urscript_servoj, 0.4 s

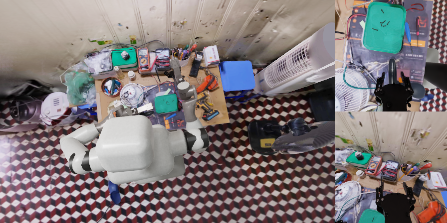R joints -8 14 1 -124 6 60 7, 468 -235 257, 80 12 -59, 15 -99 0, 70. L joints -27 35 77 -105 -13 52 -23, 252 -2 44, 5 -42 -91, -99 -13 0, 59. Camera 2 -115 1295, 19 -4 -98, -19 -98 0
servoj([-0.1412, 0.2367, 0.0217, -2.1618, 0.1122, 1.0470, 0.1244]) # right
rq_move(0) # right
servoj([-0.4682, 0.6117, 1.3382, -1.8404, -0.2231, 0.9062, -0.3969]) # left
rq_move(40) # left

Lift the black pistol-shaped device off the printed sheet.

servoj([-0.4655, 0.5871, 1.3473, -1.8009, -0.2197, 0.8883, -0.3904]) # left
rq_move(44) # left
